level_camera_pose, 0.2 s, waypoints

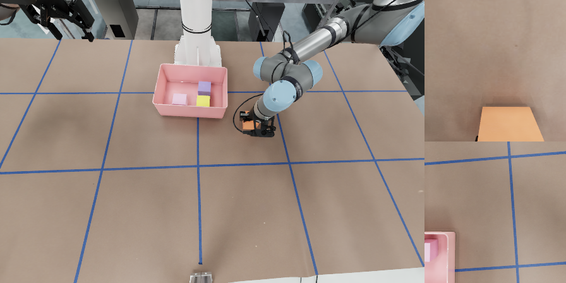R -378 342 473, 0 100 0, -100 0 2, 88. L 208 647 402, 1 95 31, -100 1 3, 59. Camera 698, 4 91 41, 100 -5 0
R406585368500600500400500502088 L552662351501595531400501503059

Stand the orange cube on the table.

L552662351501595531400501503026
